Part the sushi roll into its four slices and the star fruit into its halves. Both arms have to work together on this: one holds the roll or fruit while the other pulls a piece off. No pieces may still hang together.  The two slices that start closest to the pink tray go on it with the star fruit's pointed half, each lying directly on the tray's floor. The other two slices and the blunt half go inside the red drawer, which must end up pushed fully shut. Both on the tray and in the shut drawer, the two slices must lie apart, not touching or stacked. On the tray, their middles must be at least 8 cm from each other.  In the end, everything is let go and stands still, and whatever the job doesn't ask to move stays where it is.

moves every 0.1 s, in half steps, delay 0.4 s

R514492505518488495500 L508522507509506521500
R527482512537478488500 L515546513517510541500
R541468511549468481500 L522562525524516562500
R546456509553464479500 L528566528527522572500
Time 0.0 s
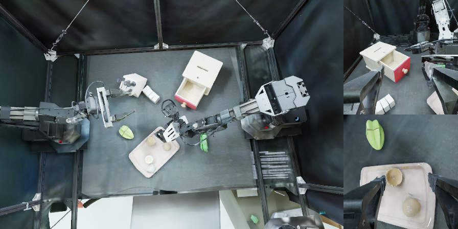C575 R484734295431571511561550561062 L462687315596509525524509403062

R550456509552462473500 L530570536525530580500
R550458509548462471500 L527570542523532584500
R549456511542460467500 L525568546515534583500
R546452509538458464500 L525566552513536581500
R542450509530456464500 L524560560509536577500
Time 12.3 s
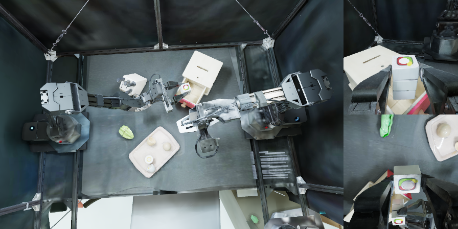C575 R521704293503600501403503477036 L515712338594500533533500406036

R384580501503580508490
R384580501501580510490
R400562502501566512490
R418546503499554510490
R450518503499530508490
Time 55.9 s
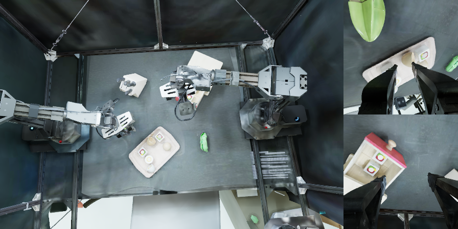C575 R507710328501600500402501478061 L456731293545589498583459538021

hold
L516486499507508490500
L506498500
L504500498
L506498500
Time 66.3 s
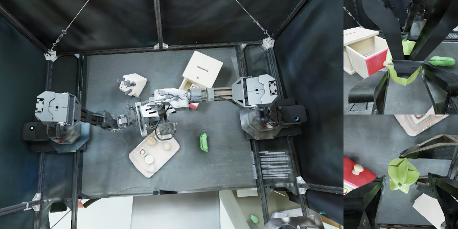C575 R488720312501600500402501478061 L491724312598500521521500402041

hold
R500500500500500500460
R500502500500500500460
R500502500500500500473
R500502500500500500481
R500498500500500502481
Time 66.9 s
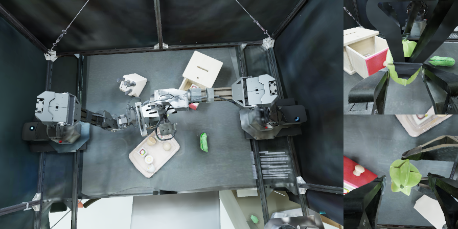C575 R489721312501600500402502478055 L491724312598500521521500402041

R498500500500500502481
R500480500
R500462500 L500496500
R519458517502510500490
R538458537502522500483
R564476562504538500494
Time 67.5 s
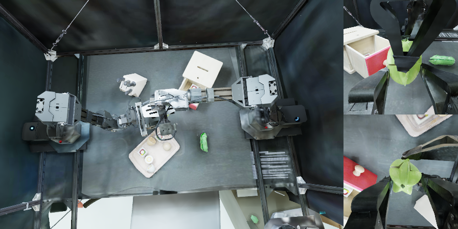C575 R489721312501600501402502478040 L490725312598501521521500402041

R585494588506548498494
R592502600506554500494 L499506484481504513490
R594506600506556502505 L498508466464510526490
R596510596508556503500 L497508448450512535490
R596512596508558505500 L494512435445512541490
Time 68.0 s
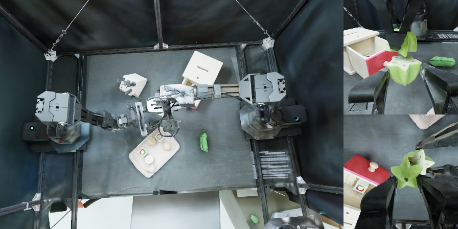C575 R497717317504600502400504493026 L491724312598500521521500402041

R581530581508550505500 L495514430445510545490
R568548570506542504500 L500510432449506545490
R539574545504524502500 L502506432453502547490
R520586527502510502500 L500504434457500549490
R507584516 L500504432460496554490
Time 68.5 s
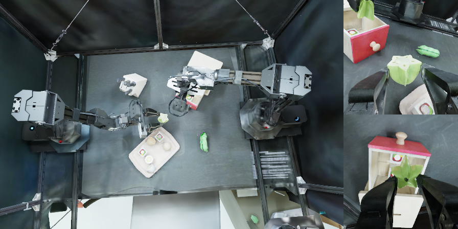C575 R517721337505600505406503535026 L490728306595528513521473406041

R503578512 L500502434464494556490
R503562514 L503500430468490558490
R503554514 L500500436476488563490
R503534510 L498508440488488565490
R505518510 L496510440490486565490
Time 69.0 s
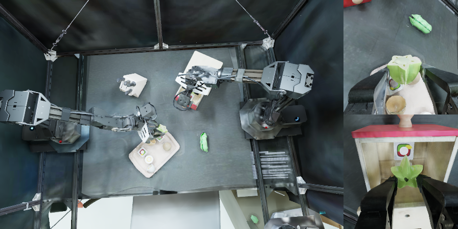C575 R523736344503600506412500547026 L488732293577564499539452421041

R505508508 L496512438498482568490
R505508508 L496510440502478568490
R505508508 L496508444508480563490
R505508508 L495504448512482557490
R505508508 L498500466510490533490
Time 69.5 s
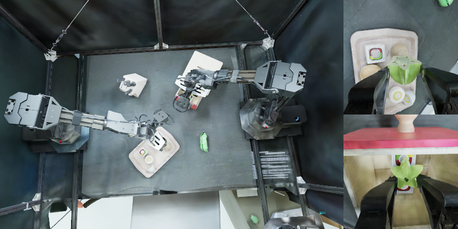C575 R523744345503600506411499546026 L487734281539592492570465437041

R505506508 L499496482507498514490
R505506508 L502494494
R504506506 L502496496
R506506506 L502496496
R506506506 L504494494
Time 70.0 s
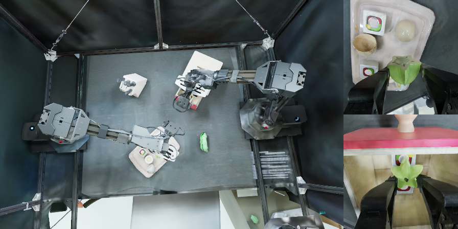C575 R523744345503600506411499546026 L486736271501600499585499448041

R504506506 L502496496
R505506508 L500498496
R506506506 L500498496
R506506506
R504504506
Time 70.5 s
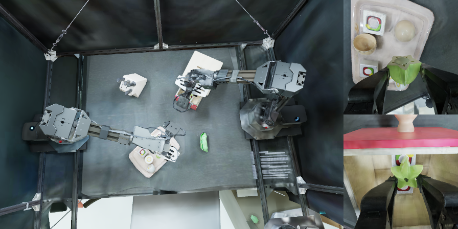C575 R523744345503600506411499546026 L487736271500600500585500448041

R506506506
R506506506
R506506506
R506506506500502498522
R506506506500502498522
R504502504502502500514
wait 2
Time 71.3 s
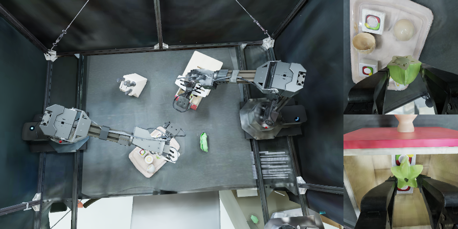C575 R523744345503600506412500547030 L487735270500600501585500448041

R496496500
R496496500
R498496500 L500520498
R498496502 L500540494
R496496500 L498554496
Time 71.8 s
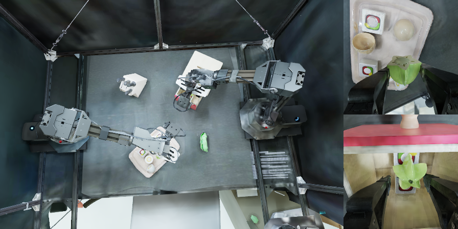C575 R524745346504600507412500548047 L487735270500600501585500448041

R498496500 L494562498
R498496500 L492560501
R498496500 L492558503
L492538503
L492520501
L492510503
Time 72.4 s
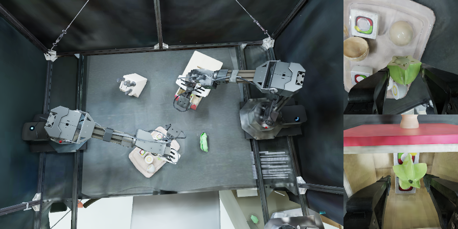C575 R524745346504600507412500548047 L488743269501600500585499448041

L490508501
L492508501
L492506503
L494504502
L494504502
hold
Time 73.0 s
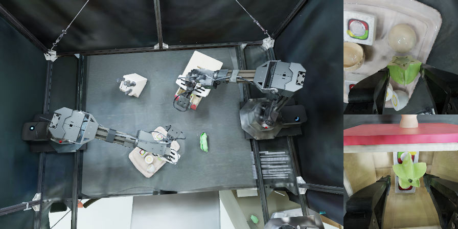C575 R524745346503600507412500548048 L488749269501600500585500448041

hold
hold
L498500502500500500514
L500498500500500500509
L500500500500500500506
hold
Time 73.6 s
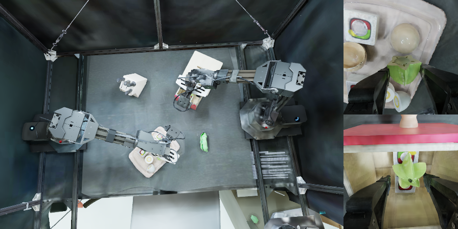C575 R524745346503600507412500548048 L487749270500600501585500448041

hold
hold
R498474500 L502472500
R498448498 L502450498
R489418481502500496500 L492412499
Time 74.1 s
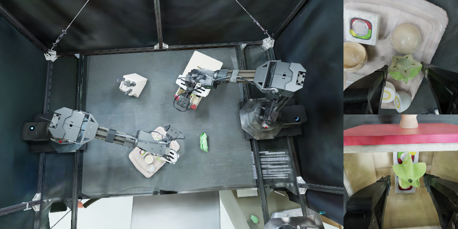C575 R524745346503600507412500548048 L486750270500600501585501448050

R482400465505498492500 L484380499
R463426427515496487500 L450384501498500496500
R450460401523496481500 L420406503
R447504392529496482500 L398424503
R452534401533496484500 L391436505
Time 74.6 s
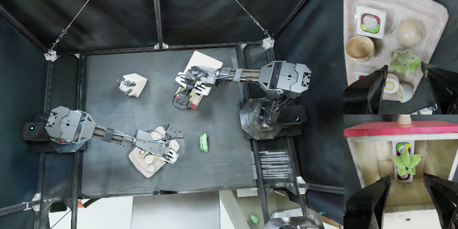C575 R523735345505600508413500549048 L484743270497600501585503448050

R471574446525496490500 L410450504
R489604485516496493500 L428464505498500498500
R507586522510500495500 L460480501
R522558535508500493500 L482492501
R529530546507500492500 L494500500
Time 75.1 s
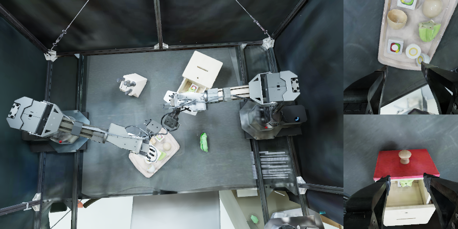C575 R513731325514596526413500549048 L466724271499600501585501448050

R533518554509500491500
R538514563511500489500
R541510573513500489500
R545508579515500489500
R547504581515500489500
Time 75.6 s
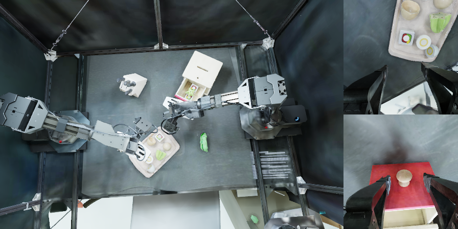C575 R513743328515593533412498548048 L459720272500600501585500448050

R543502573513500489500
R540500569511500491500
R535500554508498493500
R527500542504498494500
R520500525
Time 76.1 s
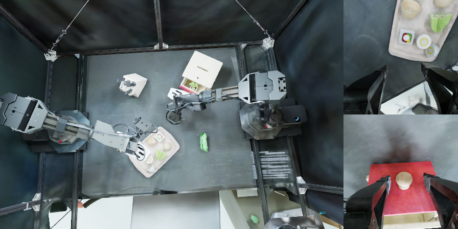C575 R520744342521589541413499549048 L459720272500600500585500448050

R515500515
R513500509
R514500507
R513502509
R510500507
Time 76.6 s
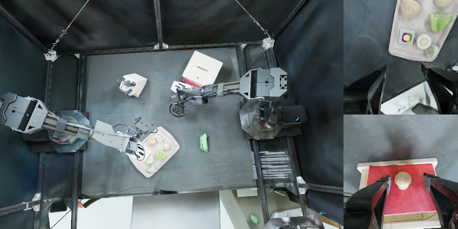C575 R524744350523587544413499549048 L459721272500600500585500448050

R508500505
R504500502
hold
hold
hold
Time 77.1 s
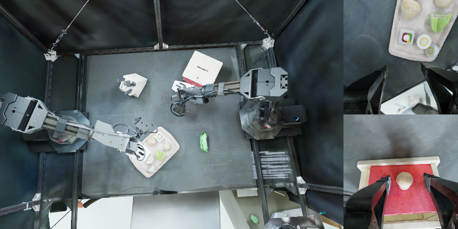C575 R525744351524586544412500548048 L459721272500600500585500448050

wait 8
R491494479
R481486459
R468454436
R455424421
R457418427500496506500
R464426442500498506500
R476454462498498506500
R482476475498498506500
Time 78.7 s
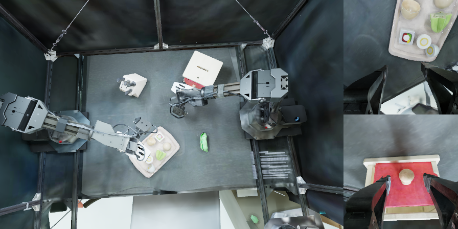C575 R524740347527585545413502549048 L459721272500600500585500448050

R483492481498496506500
R483492481500496506500
R483494481500496506500
R483494481498496504500
R487494485
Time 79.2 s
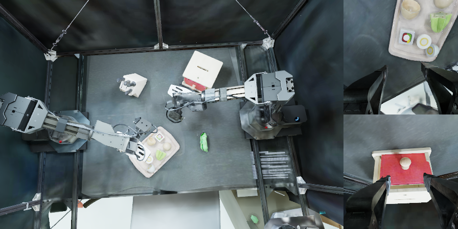C575 R521730340527585545413501550048 L459721272500600500585500448050

R493498492
R498500496
hold
hold
hold
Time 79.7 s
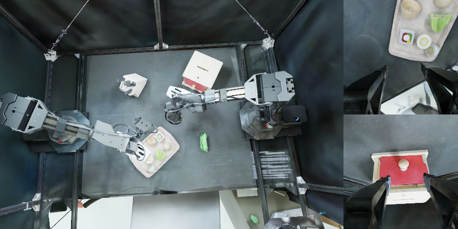C575 R519729339525586544413500549048 L459721272500600500585500448050

hold
hold
hold
hold
hold
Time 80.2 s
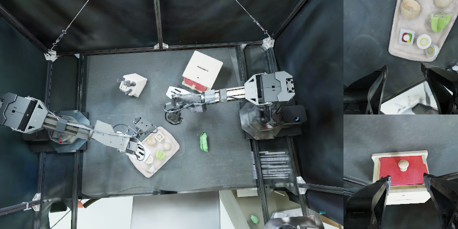C575 R519729338525586544413500548048 L459721272500600500585500448050

hold
hold
hold
hold
hold
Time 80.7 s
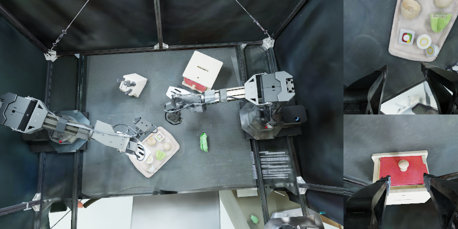C575 R519729338525586544413500548048 L459721272500600500585500448050

hold
hold
hold
hold
hold
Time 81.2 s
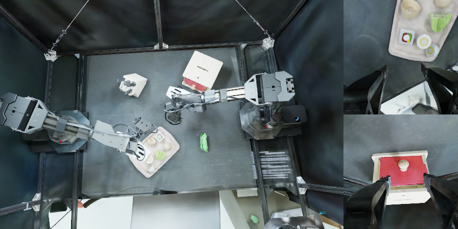C575 R519729338525586544413500548048 L459721272500600500585500448050

done
